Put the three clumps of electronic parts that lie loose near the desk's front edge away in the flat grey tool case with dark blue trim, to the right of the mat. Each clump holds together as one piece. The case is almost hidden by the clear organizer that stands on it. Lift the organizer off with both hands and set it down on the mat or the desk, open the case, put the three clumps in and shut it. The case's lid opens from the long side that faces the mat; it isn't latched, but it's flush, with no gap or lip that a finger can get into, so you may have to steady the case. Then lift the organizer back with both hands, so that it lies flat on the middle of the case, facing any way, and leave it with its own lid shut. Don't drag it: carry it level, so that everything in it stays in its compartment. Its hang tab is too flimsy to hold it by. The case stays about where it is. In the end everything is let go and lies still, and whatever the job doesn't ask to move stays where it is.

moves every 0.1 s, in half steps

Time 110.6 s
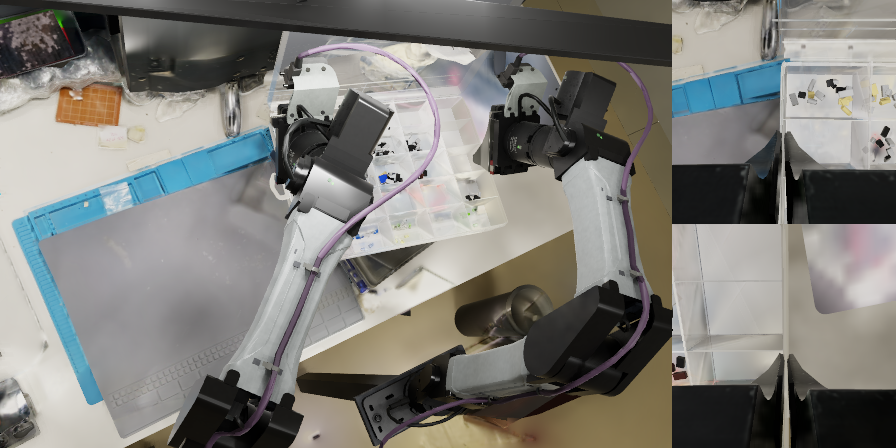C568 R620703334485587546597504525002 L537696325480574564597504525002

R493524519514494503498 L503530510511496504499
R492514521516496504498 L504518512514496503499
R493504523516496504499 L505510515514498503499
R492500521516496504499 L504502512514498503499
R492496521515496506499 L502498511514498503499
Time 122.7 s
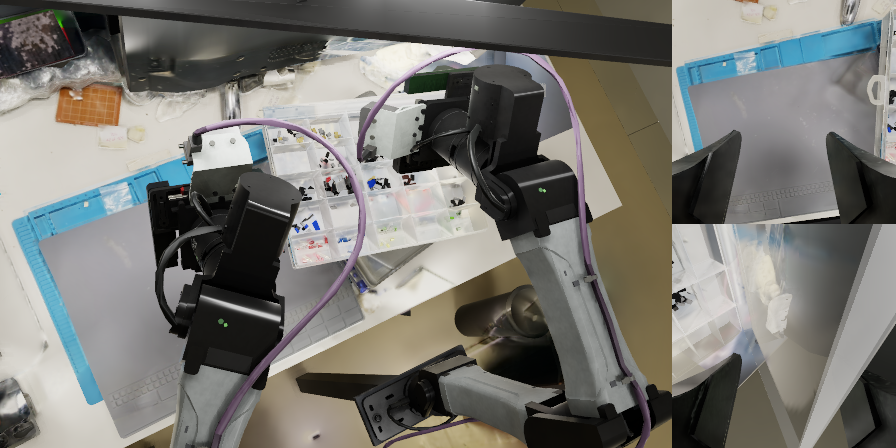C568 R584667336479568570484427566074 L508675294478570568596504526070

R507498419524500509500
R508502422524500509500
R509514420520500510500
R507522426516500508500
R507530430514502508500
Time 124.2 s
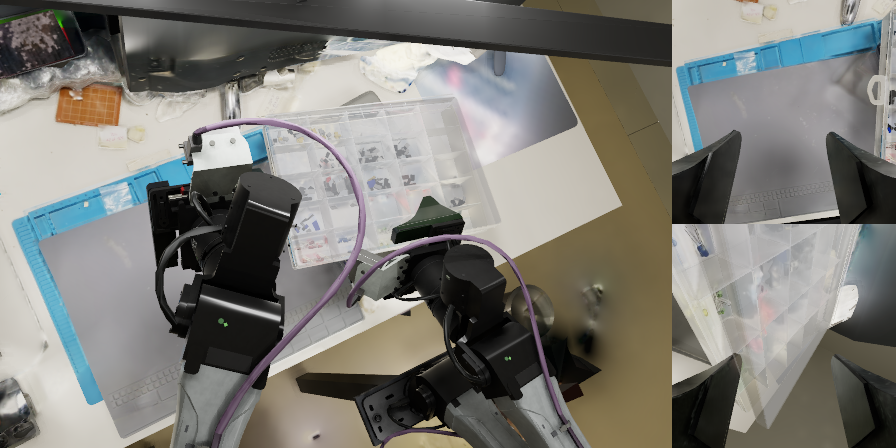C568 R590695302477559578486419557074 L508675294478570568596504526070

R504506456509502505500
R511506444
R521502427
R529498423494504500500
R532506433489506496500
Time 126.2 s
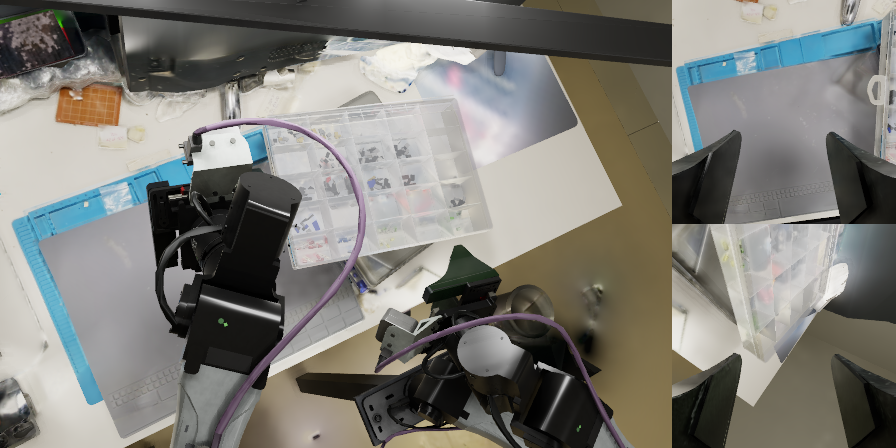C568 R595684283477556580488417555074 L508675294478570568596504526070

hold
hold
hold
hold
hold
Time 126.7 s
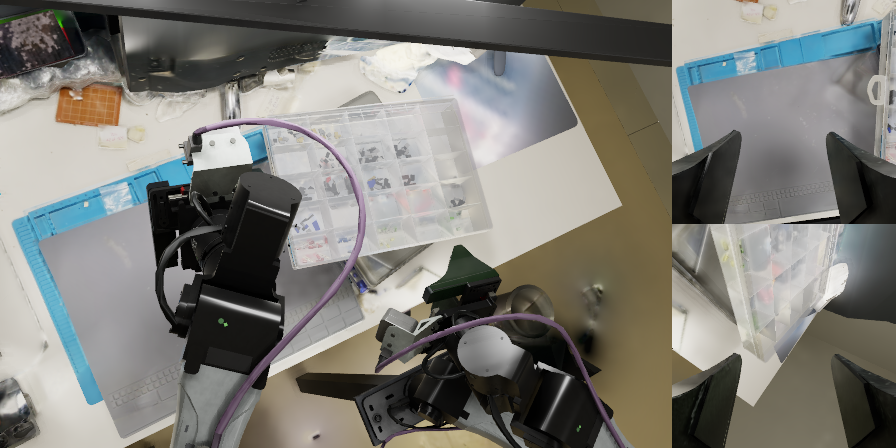C568 R595684283477556580488417555074 L508675294478570568596504526070

hold
hold
hold
hold
hold
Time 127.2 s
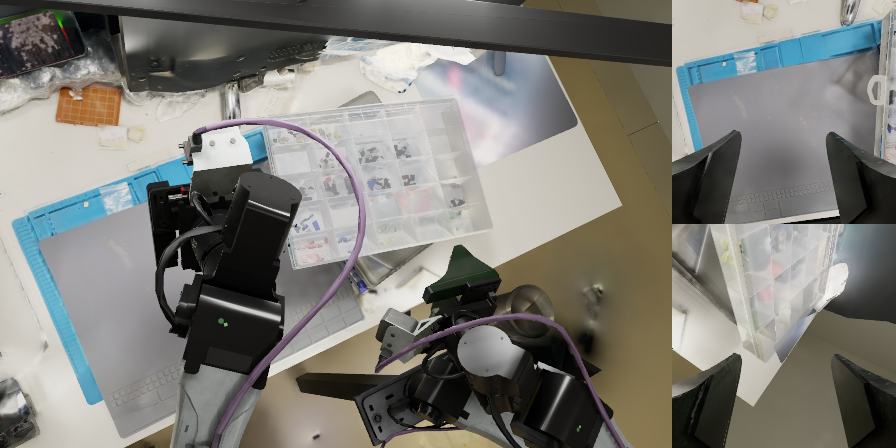C568 R595684283477556580488417555074 L508675294478570568596504526070

done
